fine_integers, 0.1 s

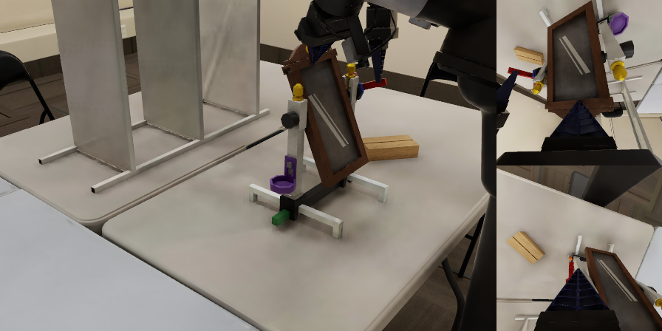R 331 -147 269, -22 12 -97, -27 95 18, 0. L 400 8 330, 42 -26 -87, 38 92 -9, 0. Camera -206 912 640, 58 -68 -45, -76 -65 0
33109,-14660,26862,4223,-28966,-2267,0,39978,807,32986,4861,26009,-2564,0

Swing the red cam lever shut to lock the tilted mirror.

33083,-15173,26849,4244,-29027,-2311,0,39973,806,32983,4860,26009,-2558,0
